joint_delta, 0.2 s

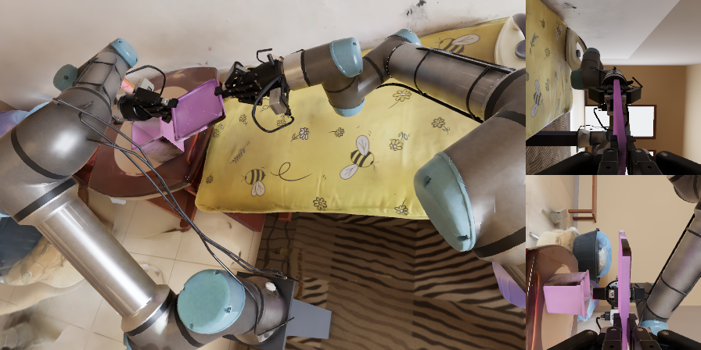R joints 131 -19 39 -200 -33 90, 453 473 223, -14 99 0, 0 0 100, 9. L joints 125 -51 70 -19 -141 -90, 430 609 226, -6 -100 0, 0 0 100, 10. Camera 6 2 729, 36 48 -80, 21 -88 -44

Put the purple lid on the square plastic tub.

R500500500500500500495 L500500500500501500490
